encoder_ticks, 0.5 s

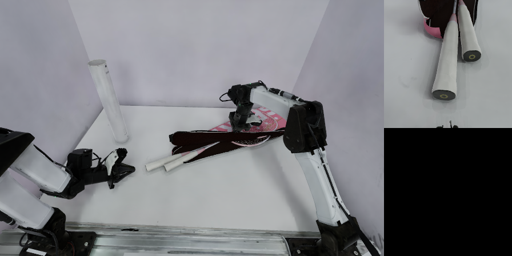R joints 24 141 130 -71 2 102, 471 -195 72, 15 4 -99, 97 20 16, 2. L joints -10 88 7 48 41 25, 257 245 54, 51 -76 -40, -84 -55 -3, 8. Camera -177 1 658, 75 1 -66, 3 -100 1
2318,3649,3525,1245,2071,3207,2,1933,3050,2129,2598,2516,2329,8

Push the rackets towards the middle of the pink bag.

2323,3649,3524,1245,2071,3207,0,1918,3103,2144,2652,2502,2311,8
